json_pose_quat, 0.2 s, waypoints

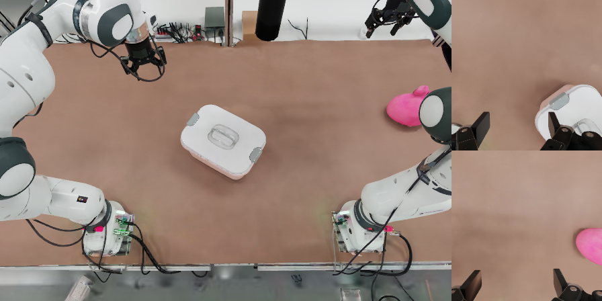R 566 -533 450, -7 -1 -100, 14 -99 0, 86. L 424 292 409, -1 2 -100, 36 -93 -2, 72. Camera -201 23 1144, 41 0 -91, 0 -100 0
{"right": {"position": [0.566, -0.533, 0.450], "rotation": [0.001, 0.997, 0.071, -0.034], "gripper": 0.086}, "left": {"position": [0.424, 0.292, 0.409], "rotation": [0.011, -0.983, -0.181, 0.001], "gripper": 0.072}}

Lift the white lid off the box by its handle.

{"left": {"position": [0.402, 0.258, 0.401], "rotation": [0.001, -0.974, -0.228, -0.001], "gripper": 0.066}}
